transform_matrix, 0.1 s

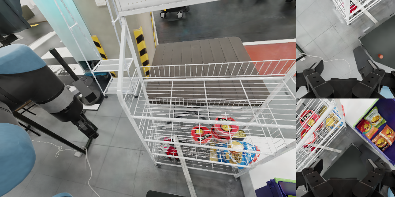R 341 -331 1016, 2 0 -100, -72 -70 -1, 85. L 337 351 1029, 0 3 -100, -57 -82 -2, 85. Camera 183 32 1400, 60 26 -75, 18 -97 -19
right matrix: 0.696 -0.718 0.024 0.341 -0.718 -0.696 -0.004 -0.331 0.020 -0.015 -1.000 1.016; gripper: 0.085
left matrix: 0.825 -0.565 -0.005 0.337 -0.565 -0.825 0.029 0.351 -0.020 -0.021 -1.000 1.029; gripper: 0.085

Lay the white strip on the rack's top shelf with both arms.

right matrix: 0.663 -0.749 0.016 0.340 -0.749 -0.663 -0.006 -0.321 0.015 -0.007 -1.000 0.990
left matrix: 0.850 -0.527 0.001 0.337 -0.526 -0.849 0.039 0.347 -0.020 -0.033 -0.999 1.014
